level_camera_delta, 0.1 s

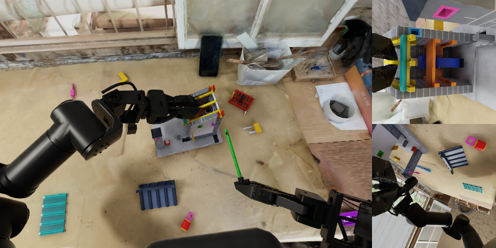R 129 507 64, -91 23 34, -33 -90 -29, 9. L 39 563 305, 88 42 23, -25 0 97, 7. Camera 718, 0 91 40, 100 0 0

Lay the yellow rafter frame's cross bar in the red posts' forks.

R474524507487503525491 L500500500500500500493
